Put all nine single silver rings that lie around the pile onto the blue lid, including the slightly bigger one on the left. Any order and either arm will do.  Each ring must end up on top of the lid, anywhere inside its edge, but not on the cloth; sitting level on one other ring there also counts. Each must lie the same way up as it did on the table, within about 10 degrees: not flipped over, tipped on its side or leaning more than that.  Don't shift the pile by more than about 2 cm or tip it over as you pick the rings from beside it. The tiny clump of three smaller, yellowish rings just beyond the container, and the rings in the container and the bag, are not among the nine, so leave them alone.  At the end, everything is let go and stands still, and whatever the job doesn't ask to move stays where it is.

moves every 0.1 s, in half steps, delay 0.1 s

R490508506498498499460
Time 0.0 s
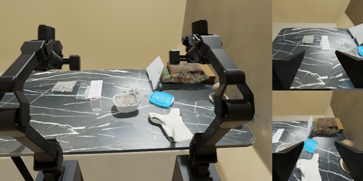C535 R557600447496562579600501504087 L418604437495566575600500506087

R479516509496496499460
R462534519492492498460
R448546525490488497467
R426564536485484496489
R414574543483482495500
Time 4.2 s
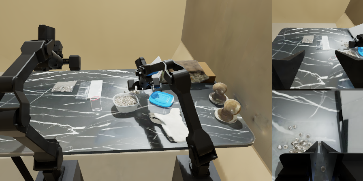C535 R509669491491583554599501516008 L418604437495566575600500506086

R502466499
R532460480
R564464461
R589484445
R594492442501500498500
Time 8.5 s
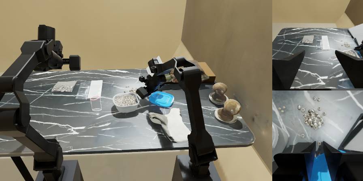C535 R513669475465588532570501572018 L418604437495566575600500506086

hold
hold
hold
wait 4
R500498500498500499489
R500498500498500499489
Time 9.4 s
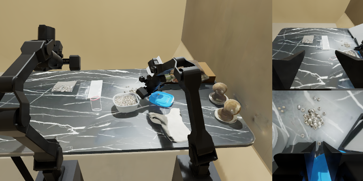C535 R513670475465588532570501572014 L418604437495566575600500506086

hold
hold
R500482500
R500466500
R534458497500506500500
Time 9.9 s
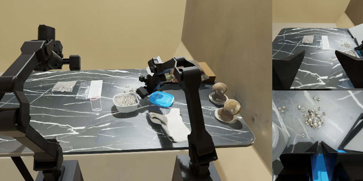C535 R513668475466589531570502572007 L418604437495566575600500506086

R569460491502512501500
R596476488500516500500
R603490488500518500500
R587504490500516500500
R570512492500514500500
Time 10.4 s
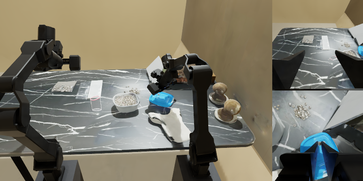C535 R532662473469588535577502563007 L418604437495566575600500506086

R536518495500506500500
R513524499
R499516502
R500510500
hold
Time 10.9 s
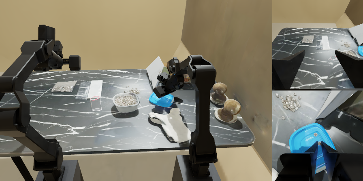C535 R539667472471588537580502560007 L418604437495566575600500506086

hold
hold
hold
R500498500500502500513
R500498500500500500513
R500496500500500500508
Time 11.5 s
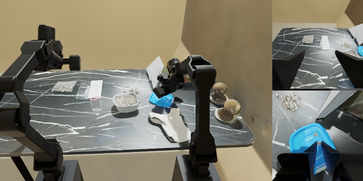C535 R539667472471588537580501560017 L418604437495566575600500506086

R499494502
R498482499
R496468499500498500500
R461468498501474498500
R426476497499452496500
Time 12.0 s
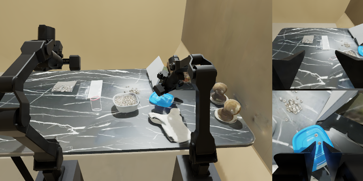C535 R538662472470588536578501562018 L418604437495566575600500506086

R403488493498438493500
R400496494498436493500
R402504495498434493500
R402506495498434493500
R414508496498442493500
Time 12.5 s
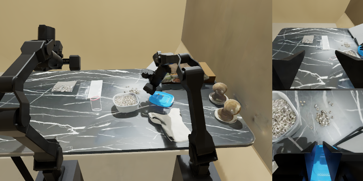C535 R517660471460590518541500591018 L418604437495566575600500506086

R427512495498452493500
R453516496499468496500
R469516498499480498500
R487512501498492499500
R498504501
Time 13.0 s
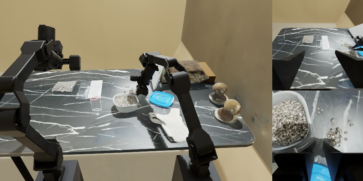C535 R501664470460592501505501600018 L418604437495566575600500506086

hold
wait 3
R501512498
R501522498499500496500
R501524498
R500520500
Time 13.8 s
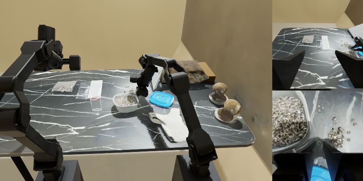C535 R501667470461592500504502600018 L418604437495566575600500506086

R500516500
R499512502
R500506500500500500489
R500504500500500500489
R500500500
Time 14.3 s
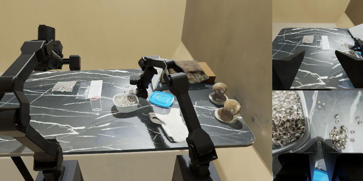C535 R501670470462592500504502600009 L418604437495566575600500506086

hold
R500482500
R500464500
R540460498502516501500
R580464496502532501500
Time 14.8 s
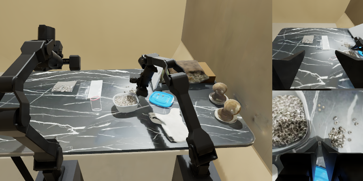C535 R502665470462592500505502600007 L418604437495566575600500506086

R608482498499544502500
R613492497500544500500
R596504497500538500500
R582510497500532500500
R544520497500518500500
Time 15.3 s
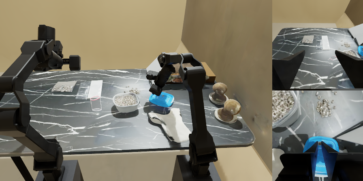C535 R526662469464592513538501593007 L418604437495566575600500506086

R516526500500506500500
R500520500
R500510500
hold
hold
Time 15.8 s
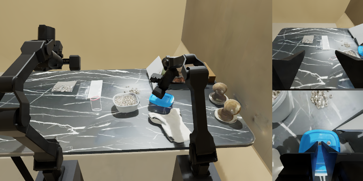C535 R530666469465592515543501590007 L418604437495566575600500506086

hold
hold
R500500500500500500513
R500498500500500500513
R498496499500500500508
hold
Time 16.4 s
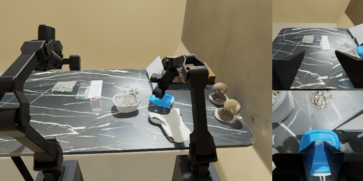C535 R530666469465592515543501590020 L418604437495566575600500506086

R498482501
R498468501500504500500
R476466520503530503500
R452474541507554506500
R439484550510566509500
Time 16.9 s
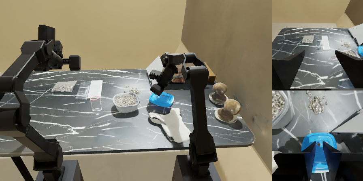C535 R527661472467592520553501585018 L418604437495566575600500506086

R441490550511566507500
R443496549509566506500
R443498551509566506500
R443500549509566506500
R443502549509566506500
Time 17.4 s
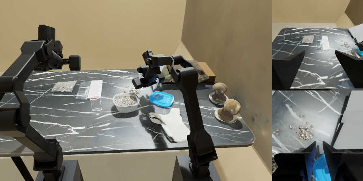C535 R512660484482588543591498542018 L418604437495566575600500506086

R446508546509562506500
R450512540509560506500
R465512530505542505500
R479514517503526503500
R492510508502510501500
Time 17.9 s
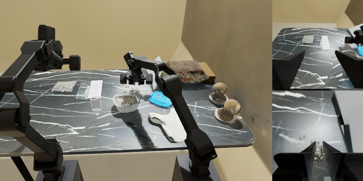C535 R500663494502585553600500497018 L418604437495566575600500506086

R499504504
hold
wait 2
R502510499
R502520499
R502522501
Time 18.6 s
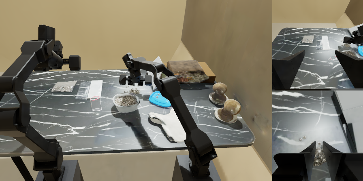C535 R499665495504585553600500493018 L418604437495566575600500506086

R499520502
R500516500
R502512501
R502508501498500499489
R500502500500500500489
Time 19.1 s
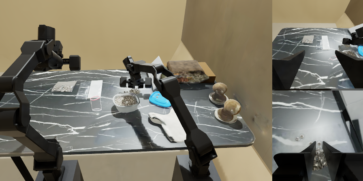C535 R500669495504585553600500493014 L418604437495566575600500506086

R500500500
hold
R502484499
R501466498
R536464481
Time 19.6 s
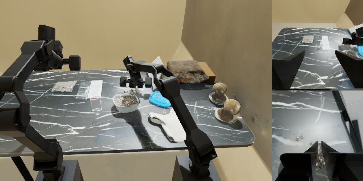C535 R500668495504585553600500493007 L418604437495566575600500506086

R568470464500498500500
R593482453500496500500
R602490444500494500500
R605494441500494500500
R603498441500494500500
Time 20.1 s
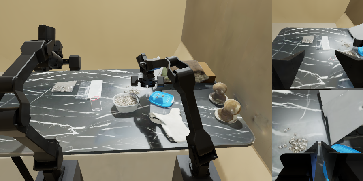C535 R518662484502585553600500496007 L418604437495566575600500506086

R602500444501494498500
R599502446501494498500
R585510454
R568512462500496500500
R537518479
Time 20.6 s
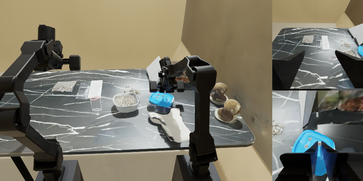C535 R542662471500585553600500501007 L418604437495566575600500506086

R512524493
R498518499
R500512500
R502504499
hold
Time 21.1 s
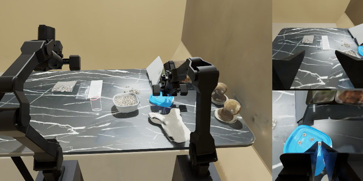C535 R545666469499585553600500502007 L418604437495566575600500506086

hold
hold
hold
R500500500500500500513
R500498500500500500513
R500496500500500500508
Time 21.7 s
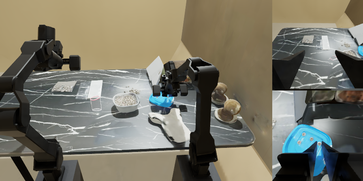C535 R545666469499585553600500502017 L418604437495566575600500506086

R500494500
R498482501
R495466505
R459468522502502501500
R421476539
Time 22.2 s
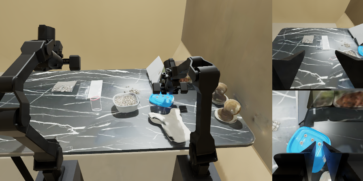C535 R544662470499585553600500502018 L418604437495566575600500506086

R398488549502504501500
R393492552
R390498555504504501500
R388500555
R392504554504504501500
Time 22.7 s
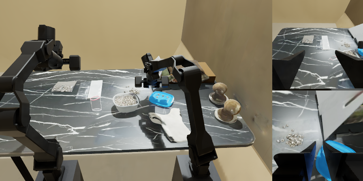C535 R518660483500584555600500499018 L418604437495566575600500506086

R395506553
R411508545502502501500
R426510536502502501500
R452512524
R469516515
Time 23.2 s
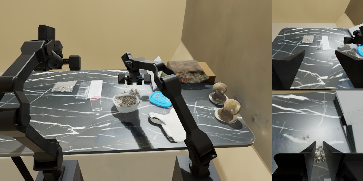C535 R496662494501583556600500497018 L418604437495566575600500506086

R488510507
R497504503
hold
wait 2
R499510502
R499520504
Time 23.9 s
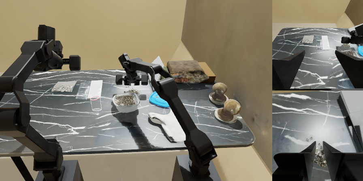C535 R493664495502583556600500497018 L418604437495566575600500506086

R501522502
R502522501
R500516500
R499510502
R500506500500500500489
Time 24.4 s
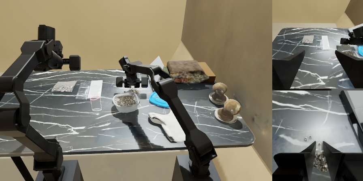C535 R494669496502583556600500497018 L418604437495566575600500506086

R500504500500500500489
hold
hold
R501484498
R501468498
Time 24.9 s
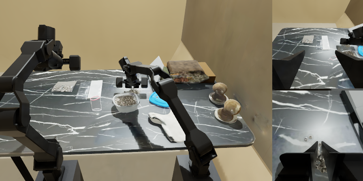C535 R493669496502583556600500497007 L418604437495566575600500506086

R530464479
R560466460
R585480444500496500500
R594490436
R597494433
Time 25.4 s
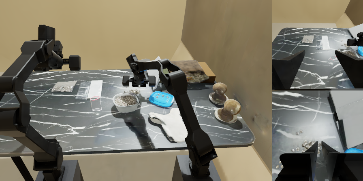C535 R504663489502583556600500497007 L418604437495566575600500506086

R599496433500496500500
R596500437
R591504437501496498500
R574508447
R561512456500496500500
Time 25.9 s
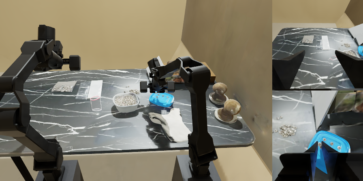C535 R530662471500583556600500500007 L418604437495566575600500506086

R533518478
R512526493
R501520498
R501512498
hold
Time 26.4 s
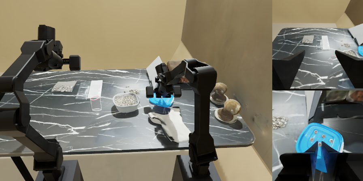C535 R536666467498583556600500502007 L418604437495566575600500506086

hold
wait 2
R500498500500500500511
R499496502500500500511
R500498500500500500507
R500496500
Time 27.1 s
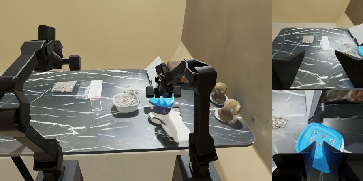C535 R536666467498583556600500502019 L418604437495566575600500506086

R497480503
R493466504
R459466528504490501500
R426478551506480502500
R404488565506474502500
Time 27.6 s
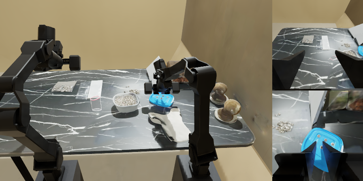C535 R533661469498582557600501503016 L418604437495566575600500506086

R398492572506472500500
R395498573506472500500
R396500572504472501500
R397504570504474501500
R397506568506474502500
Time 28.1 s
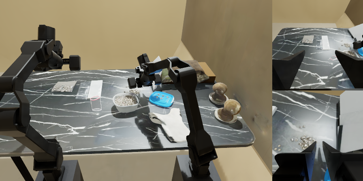C535 R505661488481579558596501529016 L418604437495566575600500506086

R414508560506476500500
R431510550504480499500
R454512533502488501500
R470512519502492501500
R487508509
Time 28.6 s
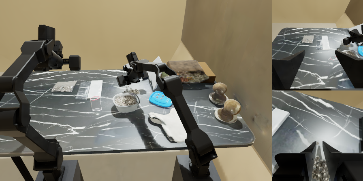C535 R488664500471577557590501544016 L418604437495566575600500506086

R495504503
hold
hold
R499512498500500500484
R499522496500500500484
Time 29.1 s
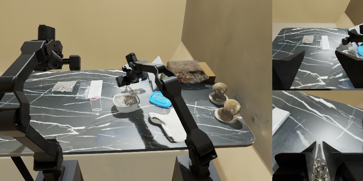C535 R487665501471577556589501545016 L418604437495566575600500506086

R499520498
R498512499
R498510499
R500510500
R506508500
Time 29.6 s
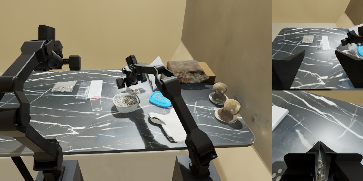C535 R486668501470576557589501546000 L418604437495566575600500506086

R512506501
R515508500
R516508500498502499500
R510502501
R506494500
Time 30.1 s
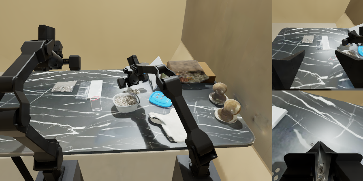C535 R488668501470576558589501545000 L418604437495566575600500506086

R502488499499502498519
R502486499499502498519
R499488498500500500517
R498494499
hold
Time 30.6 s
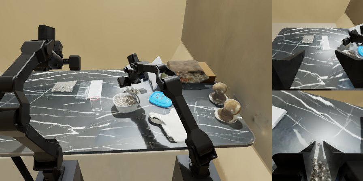C535 R489666501472577557590500545020 L418604437495566575600500506086

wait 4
R498506499
R498510501
R499518502
R500522500
R500518500
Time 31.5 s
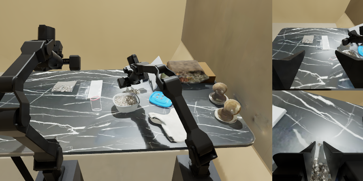C535 R489668501471577557589500545020 L418604437495566575600500506086

R500512500
R500508500500500500487
R500504500500500500487
R504504499
R504504499
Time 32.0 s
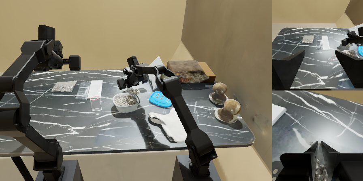C535 R488669501470576557589501545007 L418604437495566575600500506086

R504488499
R502470499
R531466471
R558466447
R579482428500502500500
